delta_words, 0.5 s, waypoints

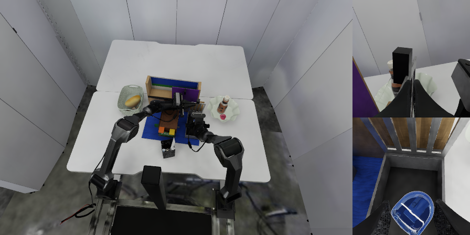R 151 990 576, -1 66 75, 100 2 0, 43. L 122 853 614, 100 2 8, 7 26 -96, 0. Camera 1065, 2 85 52, 100 -3 0

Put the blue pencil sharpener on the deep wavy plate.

R right 74 up 29 away 16 tipnear 12 cw 6 tipleft 20 close 4 L right 0 tipaway 0
